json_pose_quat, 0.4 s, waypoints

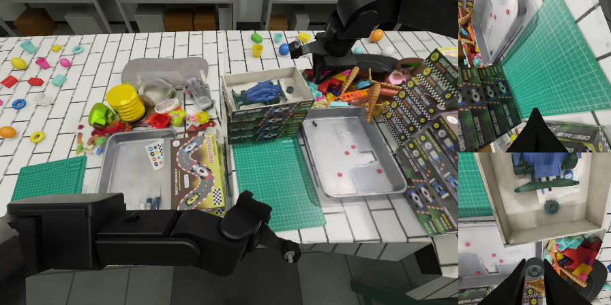R 647 -208 212, 11 3 -99, 99 7 11, 19. L 341 -48 112, 55 -47 -69, -63 31 -71, 0. Base. Camera 220 23 580, 49 0 -87, 0 -100 -1
{"right": {"position": [0.647, -0.208, 0.212], "rotation": [0.030, 0.682, 0.729, 0.047], "gripper": 0.019}, "left": {"position": [0.341, -0.048, 0.112], "rotation": [0.133, -0.455, 0.798, -0.370], "gripper": 0.000}, "base": [0.000, 0.000, 0.000]}

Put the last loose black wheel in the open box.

{"right": {"position": [0.675, -0.169, 0.211], "rotation": [0.036, 0.689, 0.722, 0.055], "gripper": 0.013}, "left": {"rotation": [0.133, -0.455, 0.799, -0.371]}}
